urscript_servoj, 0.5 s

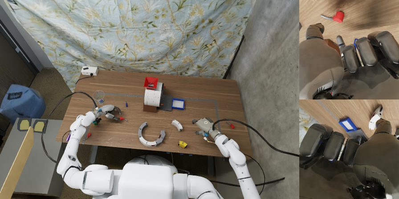R joints -106 -52 42 -132 -34 18 21, 410 -292 194, 25 7 -97, -93 -26 -26, 49, tips -42 -143 235, -38 -204 236, -9 -152 134, 12 -153 130, 32 -157 124. L joints 49 49 11 -76 10 -30 -27, 530 265 64, -13 -54 -83, 99 -6 -12, 35, tips -55 146 228, -55 192 229, -23 155 128, -2 156 126, 18 164 119. Camera -106 5 1329, 54 2 -84, 6 -100 1
servoj([-1.8558, -0.9137, 0.7254, -2.3041, -0.5940, 0.3189, 0.3731]) # right
rq_move(124) # right
set_thumb([-0.042, -0.143, 0.235]) # right
set_index([-0.038, -0.204, 0.236]) # right
set_middle([-0.009, -0.152, 0.134]) # right
set_ring([0.012, -0.153, 0.130]) # right
set_little([0.032, -0.157, 0.124]) # right
servoj([0.8599, 0.8530, 0.1994, -1.3292, 0.1740, -0.5157, -0.4752]) # left
rq_move(160) # left
set_thumb([-0.055, 0.146, 0.228]) # left
set_index([-0.055, 0.192, 0.229]) # left
set_middle([-0.023, 0.155, 0.128]) # left
set_ring([-0.002, 0.156, 0.126]) # left
set_little([0.018, 0.164, 0.119]) # left

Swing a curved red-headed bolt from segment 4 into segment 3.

rq_move(118) # right
set_thumb([-0.042, -0.144, 0.235]) # right
servoj([0.8231, 0.8420, 0.2060, -1.2797, 0.1751, -0.5175, -0.4769]) # left
rq_move(162) # left
